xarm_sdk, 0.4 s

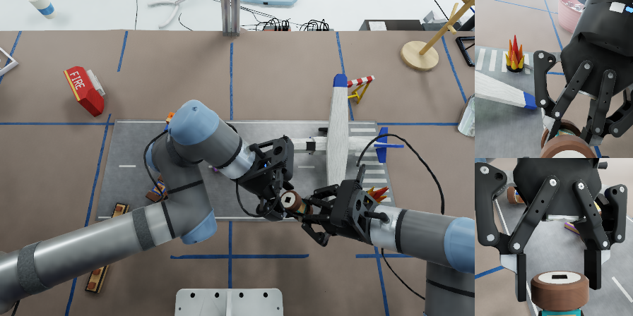R 312 -170 110, 30 62 -73, 90 -44 -1, 32. L 324 -144 130, -32 -66 -69, -95 18 26, 69. Camera 226 -18 691, 35 -1 -94, -1 -100 1
right.set_servo_cartesian([311.8, -170.5, 110.2, -179.4, -43.4, 63.6])
right.set_gripper_position(308)
left.set_servo_cartesian([323.8, -144.4, 129.5, 158.9, -42.7, -86.0])
left.set_gripper_position(668)

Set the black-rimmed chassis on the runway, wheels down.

right.set_servo_cartesian([323.4, -233.5, 164.9, -179.5, -43.4, 63.6])
right.set_gripper_position(0)
left.set_servo_cartesian([328.2, -136.0, 139.3, 159.0, -42.8, -86.0])
left.set_gripper_position(665)
